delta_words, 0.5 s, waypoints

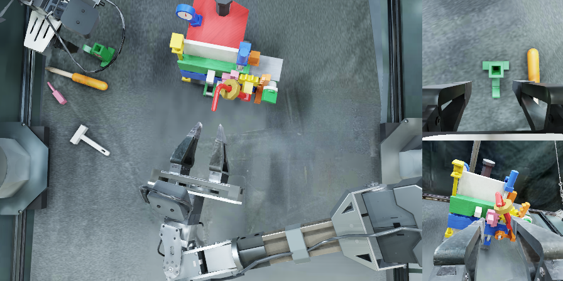R -10 502 56, 20 6 98, 93 -32 -18, 31. L -272 620 267, 23 97 -8, -39 1 -92, 48. Camera 719, -1 100 8, 100 1 0

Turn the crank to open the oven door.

R right 4 up 11 away 18 tipleft 1 close 5 L right 1 down 3 near 5 tipnear 1 cw 1 close 1
